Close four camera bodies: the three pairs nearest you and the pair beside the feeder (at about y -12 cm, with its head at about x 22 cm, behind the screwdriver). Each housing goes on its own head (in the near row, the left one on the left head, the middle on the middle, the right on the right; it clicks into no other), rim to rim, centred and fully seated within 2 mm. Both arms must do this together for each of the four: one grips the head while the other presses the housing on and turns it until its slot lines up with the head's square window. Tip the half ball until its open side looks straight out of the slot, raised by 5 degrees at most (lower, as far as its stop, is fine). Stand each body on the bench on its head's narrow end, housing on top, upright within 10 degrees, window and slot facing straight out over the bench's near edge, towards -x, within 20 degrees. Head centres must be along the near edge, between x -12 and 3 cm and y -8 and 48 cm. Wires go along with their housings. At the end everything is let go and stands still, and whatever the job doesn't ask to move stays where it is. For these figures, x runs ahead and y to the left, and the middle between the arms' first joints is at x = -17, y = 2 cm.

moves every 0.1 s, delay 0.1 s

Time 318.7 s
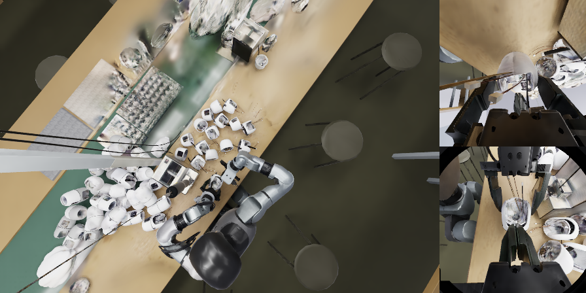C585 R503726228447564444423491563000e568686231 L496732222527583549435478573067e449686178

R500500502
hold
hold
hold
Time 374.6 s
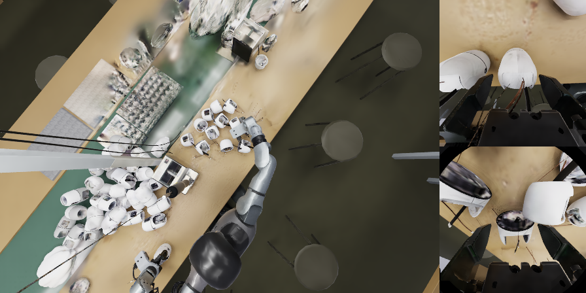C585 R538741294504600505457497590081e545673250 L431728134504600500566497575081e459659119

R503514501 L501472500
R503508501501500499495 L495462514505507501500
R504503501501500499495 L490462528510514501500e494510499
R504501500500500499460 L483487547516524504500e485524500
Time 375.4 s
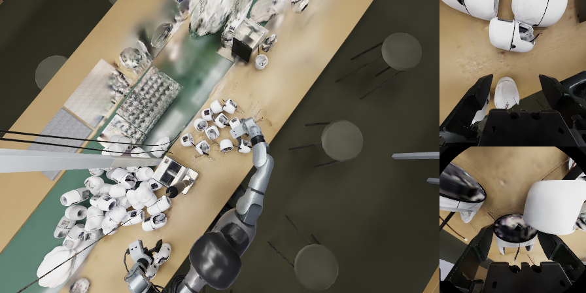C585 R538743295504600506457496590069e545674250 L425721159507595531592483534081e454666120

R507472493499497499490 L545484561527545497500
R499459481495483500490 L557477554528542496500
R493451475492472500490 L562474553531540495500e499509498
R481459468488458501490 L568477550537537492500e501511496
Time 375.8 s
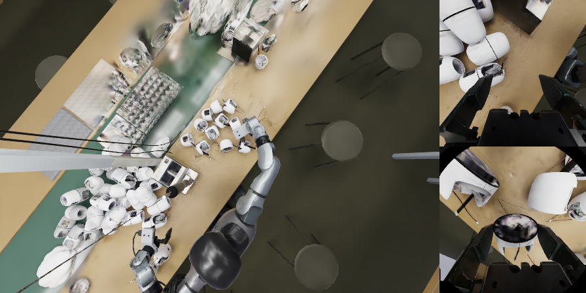C585 R540728289505600502440501580069e549666248 L445717178536578551593474475081e453670119

R474472466486450502490 L568476550543534492500
R470484461486446505490 L564479542546529494500
R471487459488447508490 L562489532544524492500
R469492453489447511490 L549497519535517494500
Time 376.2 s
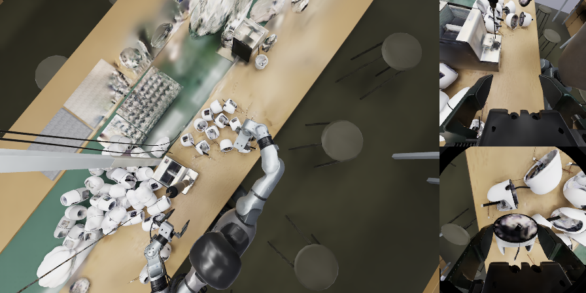C585 R532722278503599490408507538069e550662246 L464713191559546566579485440081e453678118

R466495450490447514490 L539499513528513496500
R465498445491448516490 L523499505515508499500
R465500442492448518490 L513498502507504500500
R465501440494448520490 L506497500502502499500
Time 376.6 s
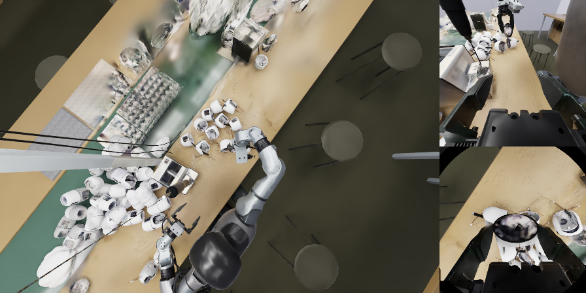C585 R519722258494597477405487471069e550660245 L472714194566530568572498431081e455690118

R465501441496448521490 L505497500e502506500
R467500443500448521490 L506496501502502499500e502506500
R467498445502448522490 L505496501
R467497449504449522490 L504496501
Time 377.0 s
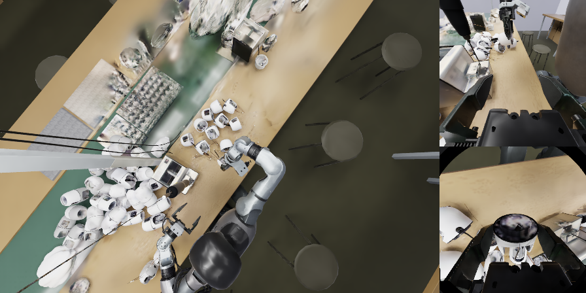C585 R510722241488594469438469428069e549661246 L473714194567529568572498430081e455690118

R467495452506449522490e490523511 L502498501
R469492455509449521490e483529514 L501498501
R470487459511449522490
R469484463515449522490
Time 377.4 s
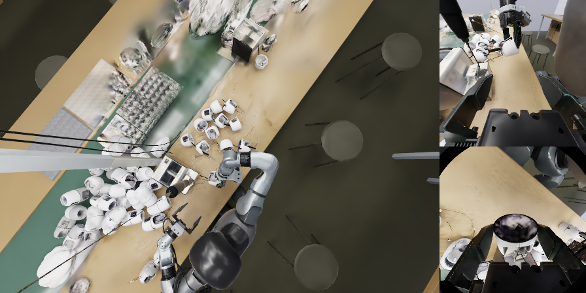C585 R498720224482593467499467406069e542668250 L473713194568529568571499430081e455690118

R475488462514450518490
R476494460514453515490
R476498460513455512490
R478504467511469508490
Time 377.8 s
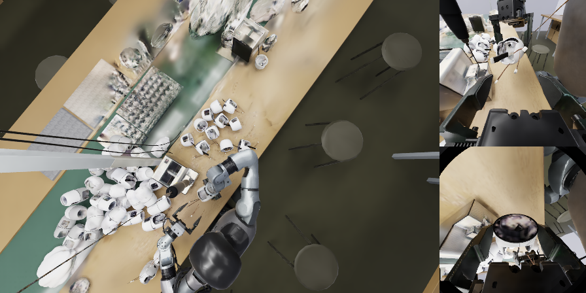C585 R487716210480594472559488420069e524673252 L473713194568529568571499430081e455691118

R481509475507480505490
R488507487503492502490
R493502493501497502490e491496497
R497498499e499492500
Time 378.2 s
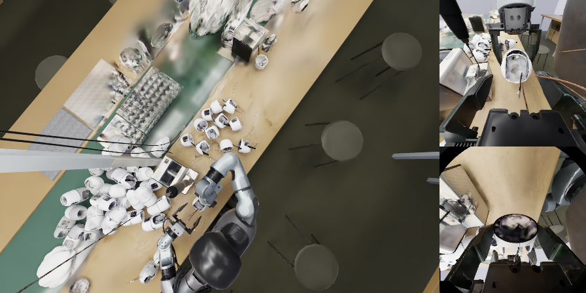C585 R483719204482595475571495430069e511674249 L473713194568529568571499430081e455691118

R499498496
R500498495499498501490
R499497495499498502490
R499497497
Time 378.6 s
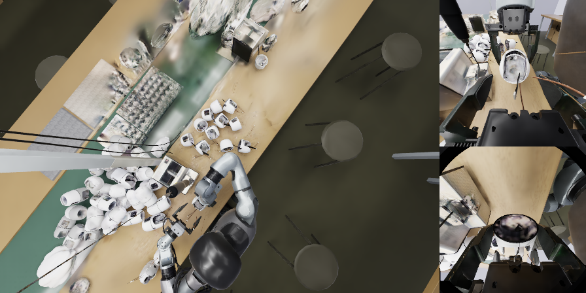C585 R482719204481595475571496430069e511673249 L473713194568529568571499430081e455691118

R499498497
R500499498
hold
hold
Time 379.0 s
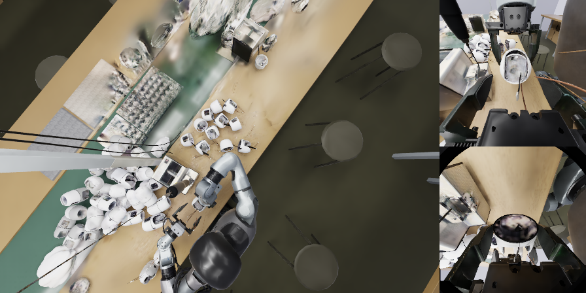C585 R482719203480595474572496431069e511673249 L473713194568529568571499430081e455691118

hold
hold
L506501506501499501500
L511501512502498503500
L514505514501499503500
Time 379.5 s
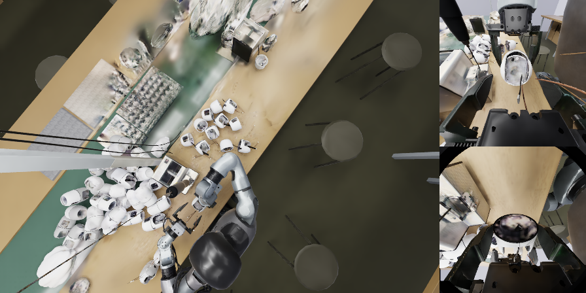C585 R482719203480595474572496431069e511672249 L475712197566528569572502430081e455692119

L514508512
Re502491501 L512509510
Re502490501 L510508507
L506506504499500500493
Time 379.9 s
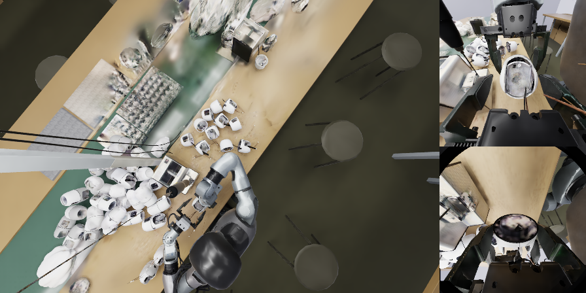C585 R483718203480595474572496431069e511671249 L479714201566528569572502431081e455695121

L504505501499500500493
L502503500499500501460
L501503500499500501460
L500502500500500501460
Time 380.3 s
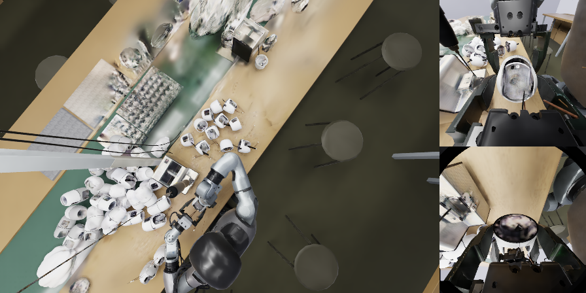C585 R483719203480595474572496431069e511670250 L480715201566529569572502430067e455696122

Re501491500 L500502500500500501460
R499499500500500500514e502490500 L500501500500500500460
R499500500500500500510
R500500500499500500508 L500502499
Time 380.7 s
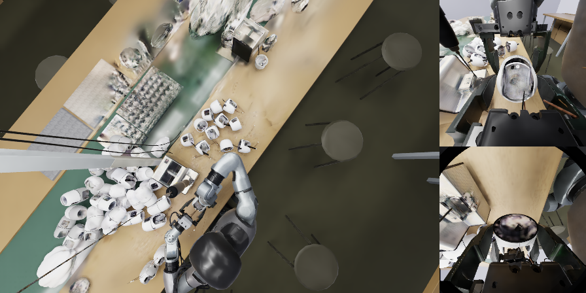C585 R483718203480594474572496431078e512668250 L480715201566529569572502431067e455696122

hold
R503488504
R505477507
R505469505505500498460
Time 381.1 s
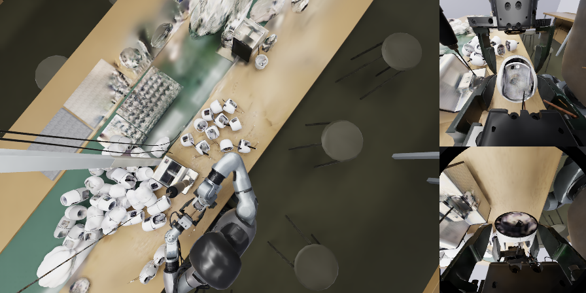C585 R482715205479594475572497430078e512664249 L480715201566529569572502431067e455696122

R505467500508500496460
R502475494512502493460
R500486490514504491460
R500496491509505492467
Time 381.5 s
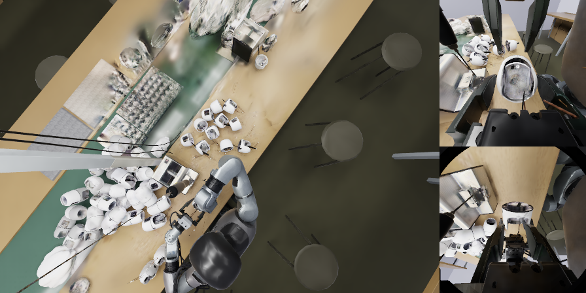C585 R482704202482598491574507433008e509651244 L480715201566529569572502431067e455696122

R500500497503505495484
R501501501499504497500
hold
hold
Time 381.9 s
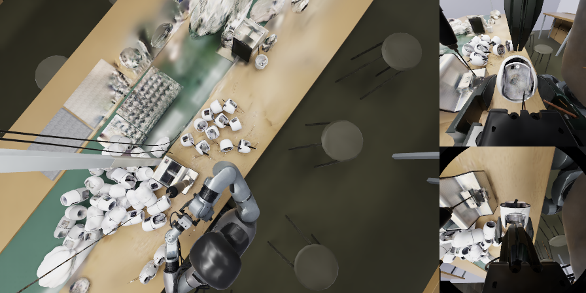C585 R482704202485599493572506430000e506647240 L480715201566529569572502431067e455696122

hold
hold
hold
hold
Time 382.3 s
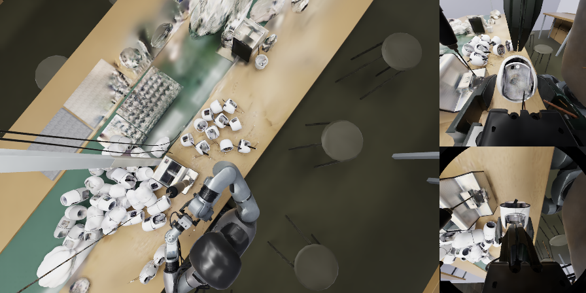C585 R482704202485599493571505430000e506648240 L480715201566529569572502431067e455696122

hold
R498511499501500499500
R496522498502500498500
R492530497503501499500
R490532498504501499500
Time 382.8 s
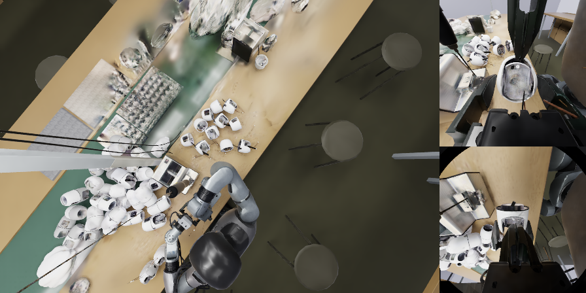C585 R482711201490599494571503430000e502650239 L480715201566529569572502431067e455696122

R492528499504501500500
R492522501503501501500
R494517502
R495516501
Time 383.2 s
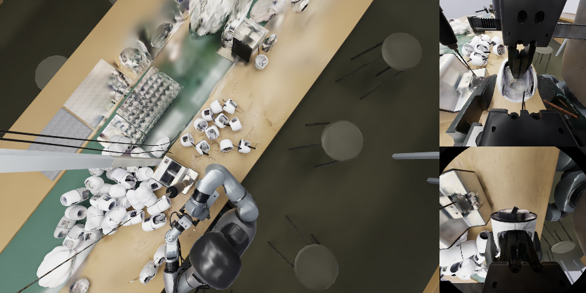C585 R481720201491600497571504430000e497656238 L480715201566529569572502431067e455696122

R496510501
R498504501
R498503501499499504500 L500498500
R496504499496499506500 L501498500
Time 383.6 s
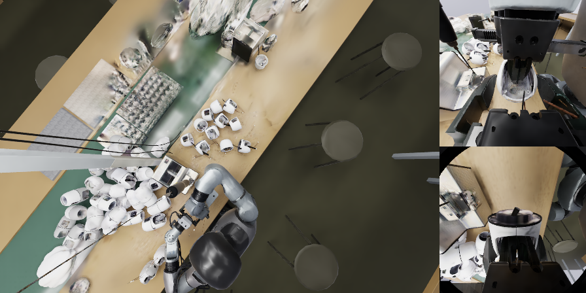C585 R479722200488599494569504428000e498659239 L479716201565530569573501431067e455696122

R494503498494498509500 L501498500
R494501497494497509500 L501497500
R494499496494498510500 L501496500
R494499495494498510500 L502496501
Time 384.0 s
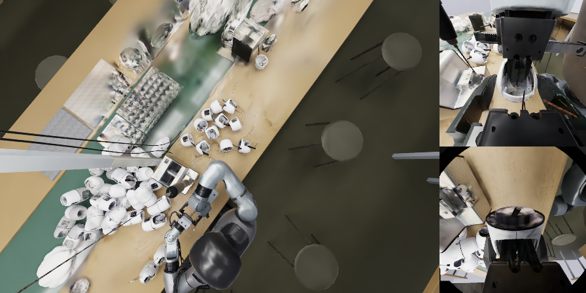C585 R478722198480597486570504428000e501663243 L479716201565530569573501431067e455696122

R493498495493498510500 L502497501
R493497495493498510500 L501497501
R493495494492498510500 L501497501
R492493492492498511500e512515509 L501497501
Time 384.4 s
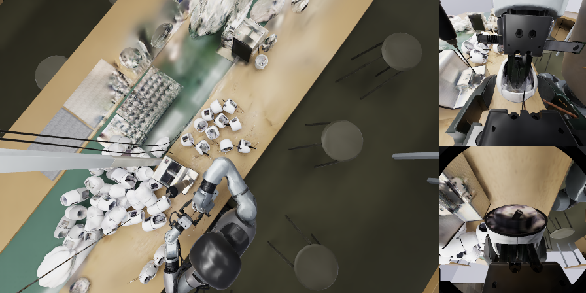C585 R477722197473594479570504429000e504666246 L479716200566530569572500431067e455696122

R492492493491498511500e513515509 L501497501
R493491494492498511500
R493492495495498509500
R494493495497499506500
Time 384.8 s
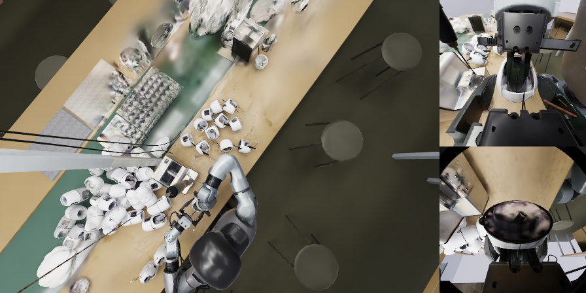C585 R476721197465589471571505429000e509669248 L479715201566529569572501431067e455696122

R498489498499499503500
R503485501500500502500
R506479504501500501500 L500502500
R509477505502500499500 L498506499497499501490
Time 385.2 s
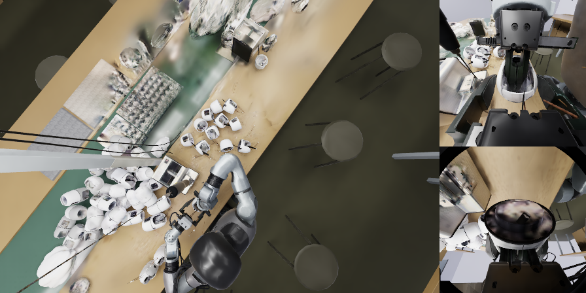C585 R476716198464589473570506428000e511664248 L481713201567526569571504430067e455696122

R515470508504499495500 L496509498496498501490
R519463510506499493500 L496509498496499501490
R519469516502507492540 L497507499497499501490
R519480520498514490540e526488502 L498505499
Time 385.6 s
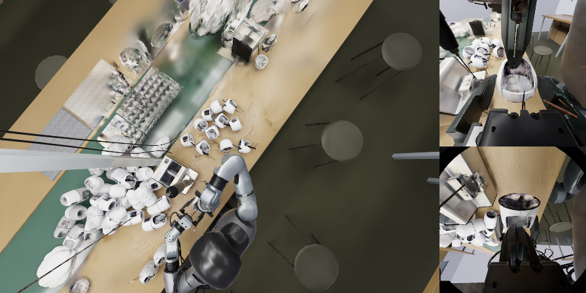C585 R481704203469593479567505426020e518656248 L480715201566528569572502430067e455698123

R520495532495528487540e534499506 L498505499505508498490
R521503540495538484540 L497507498512517494490
R522512546495547483539 L495507498515522491490
R522517545495549482524 L494508495513523490490
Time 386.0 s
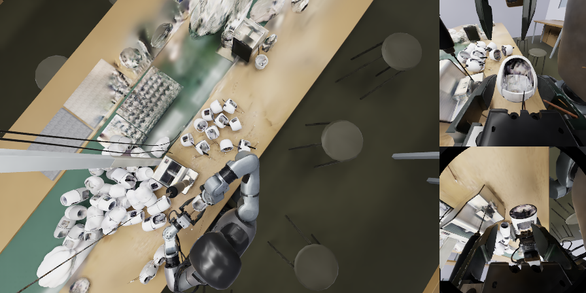C585 R487705216476596486532494406073e528654249 L479716201578516560560506420067e455702127

R521520545495551484509 L495506495507515493490
R521521547496551485500 L497504496503507496490
R522521550498552487500 L499500497
R522521552499553488500 L501497500
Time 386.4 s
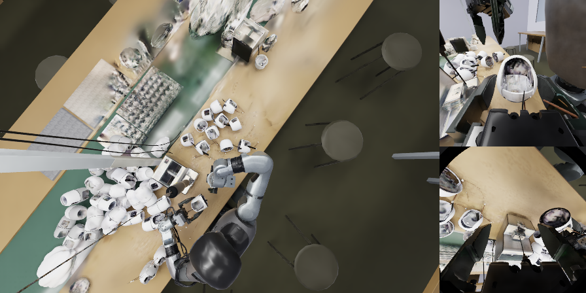C585 R495712236488599495461491408081e540656248 L478718199586509550550507413067e455707132

R523521555500553490500 L501497501
R525521559501553491500 L501496502e495495500
R527519563502553493500 L501497501e495494500
R528518565503553494500
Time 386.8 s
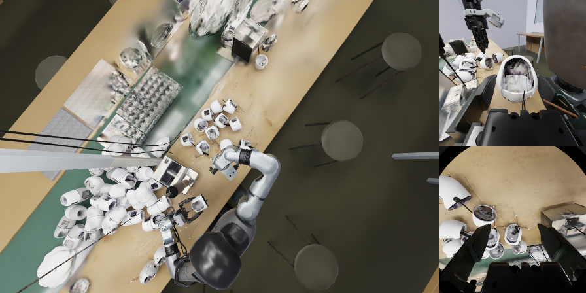C585 R504720257498600501414498450081e545658247 L478717200587507549549508413067e455707133

R526514561505554495500
R525510558506554495500
R522506550508554496500
R520504547509554497500e497511505
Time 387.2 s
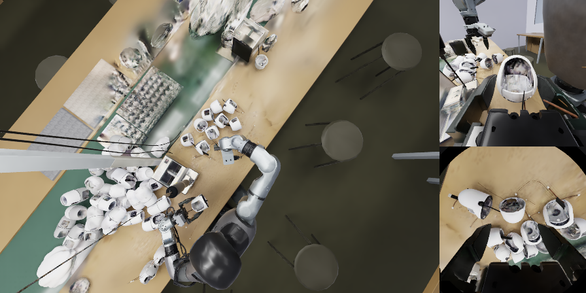C585 R512723274505600506400505504081e545660248 L479717200587507549549508413067e454706133

R519502543511554498500e497512505
R514499541513554500500
R508495543516552503500
R514501541516553502500 Le495494500
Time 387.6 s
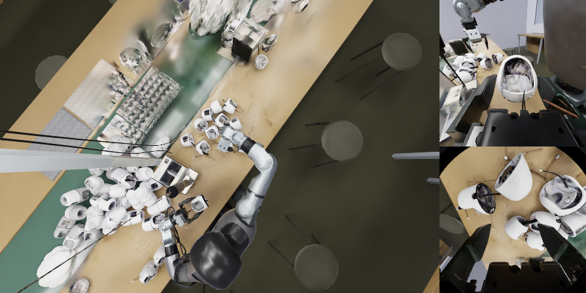C585 R517725288514598514422503562081e542664250 L479717199587507549549508413067e454706133

R517509533513543501500 Le495494500
R515513526511532501500
R510509515506517500500
R507501509504509500500
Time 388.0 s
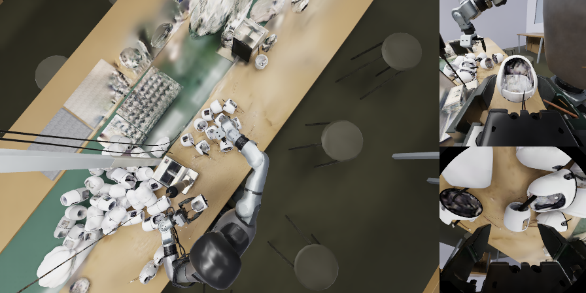C585 R521730297520596518454493588081e537668252 L478717199587507549549508413067e453705133

R504497504502503500500
R502498502
R502498502
R502498502
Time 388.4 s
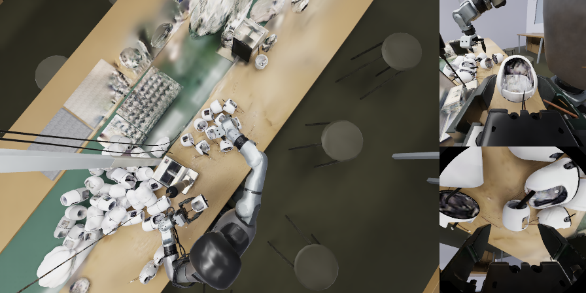C585 R522730297521596518455493589081e536669252 L479717199587507549549508413067e453705133

R502498502
R502499501
hold
hold
hold
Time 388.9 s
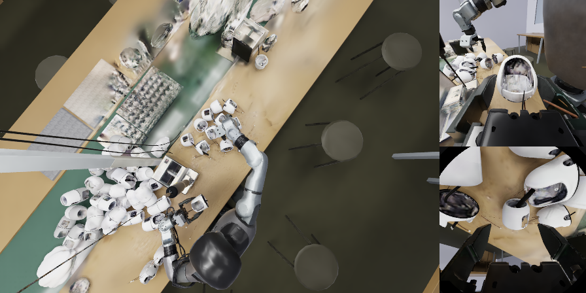C585 R522729298520596519455492589081e536669252 L479717199587507549549508413067e453704133

hold
R501508503501501500500
R503517506
R504524507501502500500
R504525507
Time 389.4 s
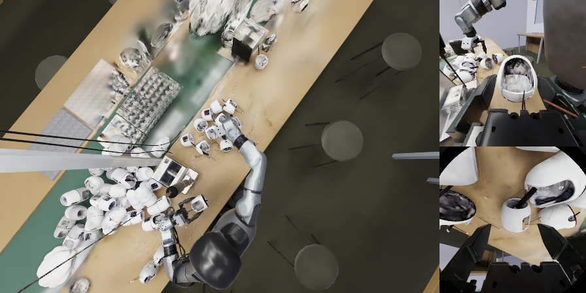C585 R524734299522596519457492590081e535672252 L478717199587507549549508413067e453704133

R504521506
R503519505
R503515505
R503513505
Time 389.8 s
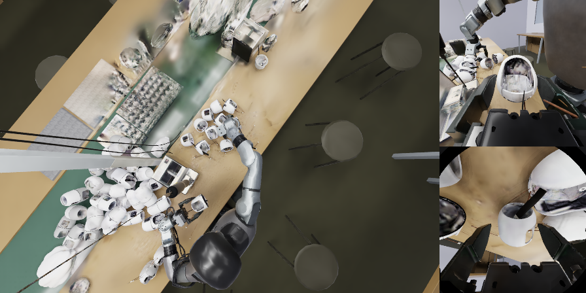C585 R525742301521596519457491590081e532677252 L478717199587507549549508413067e453704133

R502507504501499500495
R501503502500499500495
R501500501500499500460
R501500500500500499460
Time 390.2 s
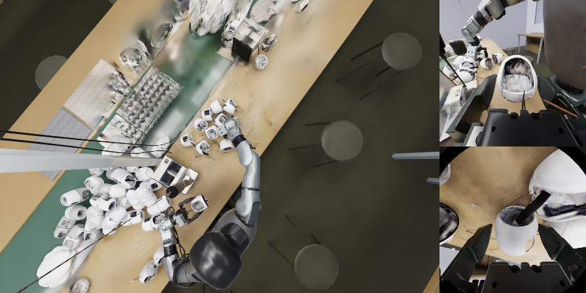C585 R525743301521596520457490590068e531679252 L478717199587507549549508413067e453704133

R500501499500500499460
R501500499500500499460
R500493496499499500460
R500486492499498500490
